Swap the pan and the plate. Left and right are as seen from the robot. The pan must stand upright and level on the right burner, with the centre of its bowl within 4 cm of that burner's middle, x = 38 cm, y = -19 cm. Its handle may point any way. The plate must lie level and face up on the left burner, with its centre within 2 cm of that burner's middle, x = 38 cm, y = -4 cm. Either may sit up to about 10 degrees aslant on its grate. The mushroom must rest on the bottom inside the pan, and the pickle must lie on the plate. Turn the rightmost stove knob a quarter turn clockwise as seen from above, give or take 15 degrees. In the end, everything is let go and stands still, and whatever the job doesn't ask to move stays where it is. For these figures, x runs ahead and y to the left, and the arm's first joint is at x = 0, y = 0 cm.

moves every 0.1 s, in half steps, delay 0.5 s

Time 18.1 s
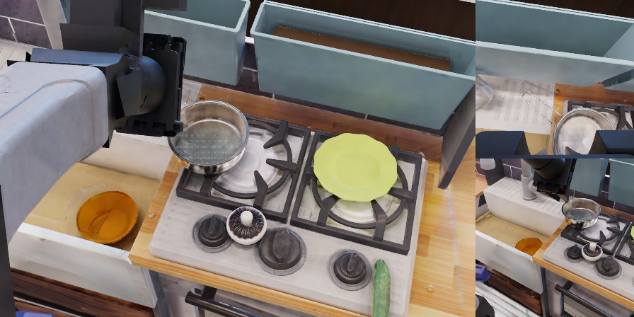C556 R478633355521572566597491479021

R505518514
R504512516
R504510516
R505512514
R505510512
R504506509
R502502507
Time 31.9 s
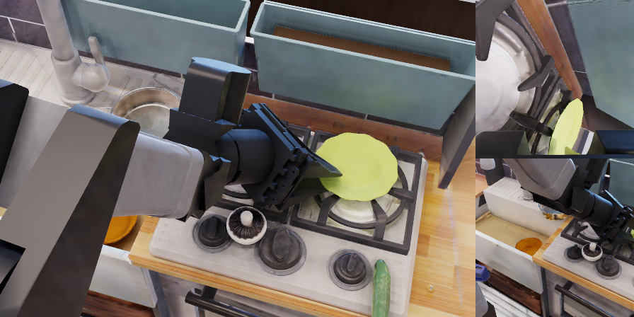C556 R525643340568558545549419532020

R501498502502500501480
R501498502502500501493
hold
hold
hold
R502494507
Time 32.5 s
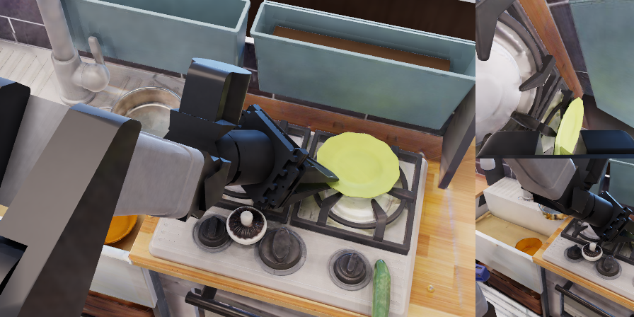C556 R525643340568558545548418531003

R505486514
R498452508
R489424495
R464428488498484501498
R444438492500470500498
R421472500498456501498
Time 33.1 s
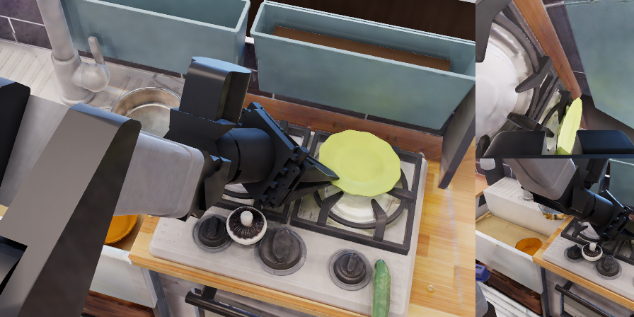C556 R526642341568557546548418531003

R405508498491446504498
R399522498487442503498
R398516502491442502498
R407510509496442501498
R415512509498442499498
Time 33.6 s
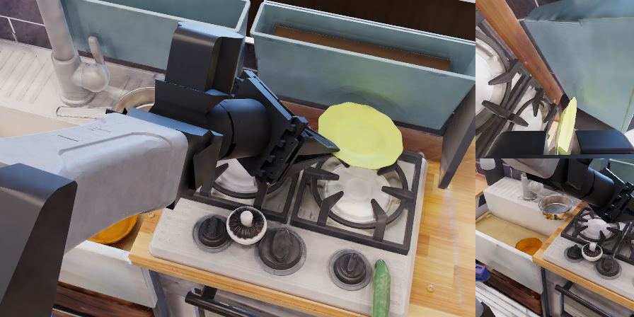C556 R521628342565554554544416531002

R440530507498458499498
R459540506498472499498
R473536509502484501498
R480528511504490499498
R484520512506492500498
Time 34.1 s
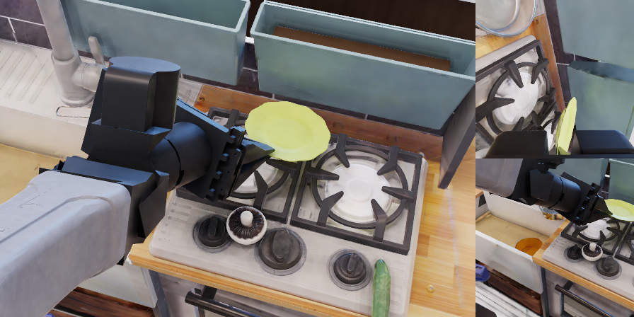C556 R504631341542558570532418548002

R489514512507494498498
R490512508507496498498
R490512506506496500498
R489516501
R490520497
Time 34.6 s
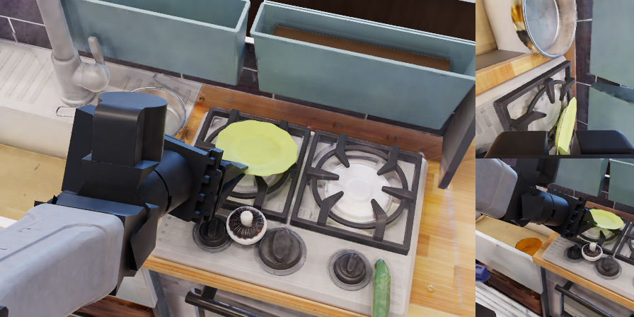C556 R499639341534561572527420554002

R491520496
R491518494
R492516492
R492516490
R492516490
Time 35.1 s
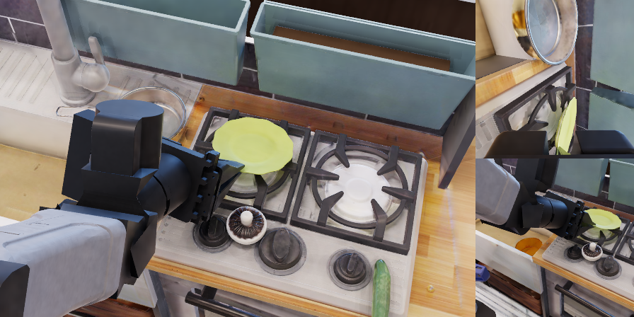C556 R498641343534557575526418551002

R492516490
R492516490
R494514490494498500498
R496514491494498500498
R498512491
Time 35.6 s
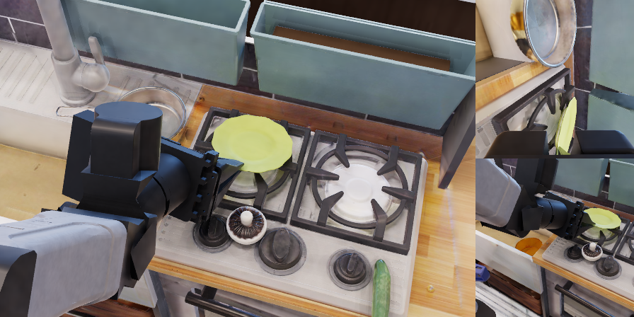C556 R498641343534556575525417550002

R498510493
R498510493
R500510494
R500510494
R500508494
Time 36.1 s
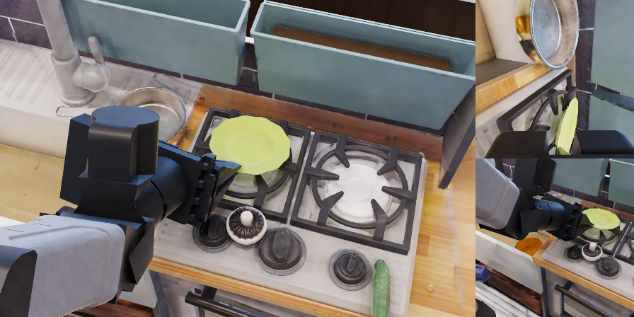C556 R498642343534556576525417551002

R500508494
R500508494
R501506496
R501504498
hold
hold
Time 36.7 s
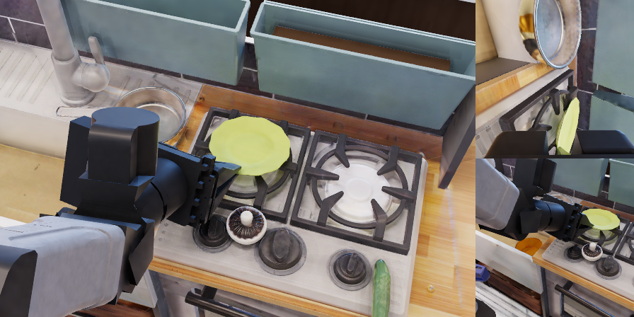C556 R498642342534557575524418551002

hold
R500500500500500500518
R500500500500500500518
R499498502502500501516
R502488509506502500500
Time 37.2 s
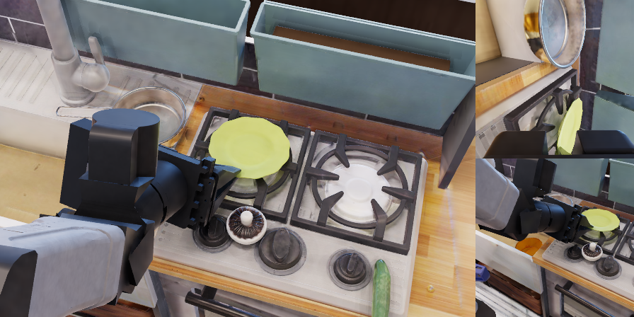C556 R497643342533558574524418553003

R502488509506502500500
R502488509506502500500
R498472493506502500500
R491458479506502500500
R491424464506510510500
R493400457506518518500
R513416458503528528500
R529444460502534533500
